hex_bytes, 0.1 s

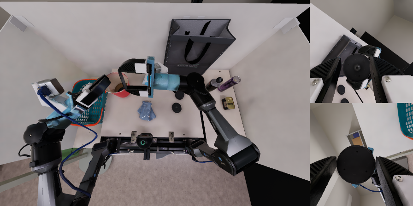R -108 281 172, -100 -2 7, -4 93 -36, 73. L -166 256 154, 71 -12 69, 48 -63 -61, 52. Camera 690, 0 96 28, 100 0 0

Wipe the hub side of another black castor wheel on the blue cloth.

7E08B28027808107476A47DB7A98468137AD82BB3B
